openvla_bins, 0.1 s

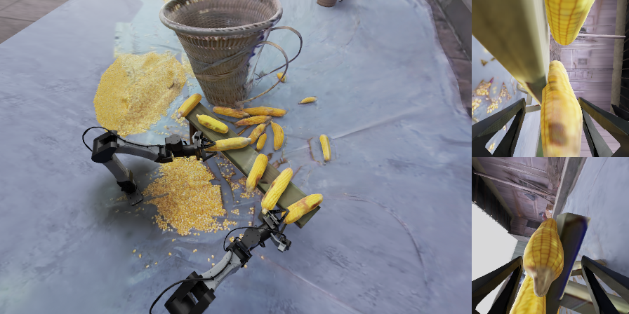R 200 243 852, 85 -46 26, 15 68 72, 87. L -109 -43 1041, 99 -9 8, 1 -55 -83, 80. Camera 1102, 0 -55 -84

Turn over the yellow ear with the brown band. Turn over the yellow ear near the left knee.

128 128 127 128 128 128 213 128 128 128 128 128 128 194
